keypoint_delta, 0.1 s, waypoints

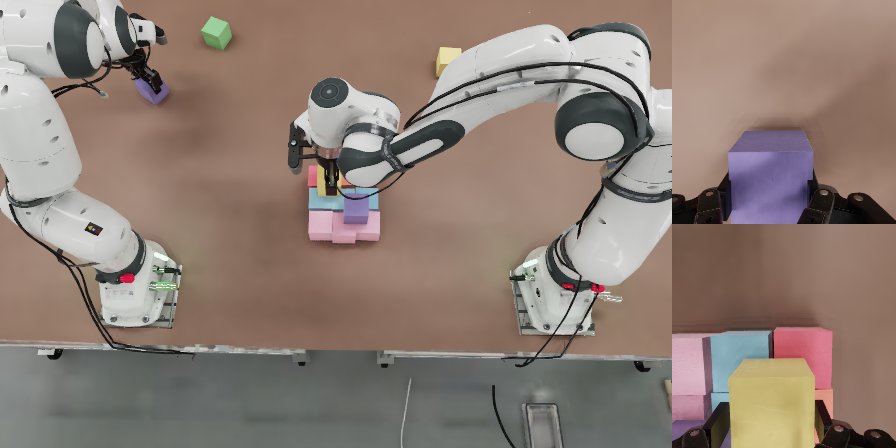R -16 1050 524, 0 100 -1, 1 1 100, 69. L -551 1108 852, 1 100 -1, 81 -1 -59, 54. Camera 1156, -1 94 35, 100 1 0

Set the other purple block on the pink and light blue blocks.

R505490499499501498501499506 L521410479486501510510499494
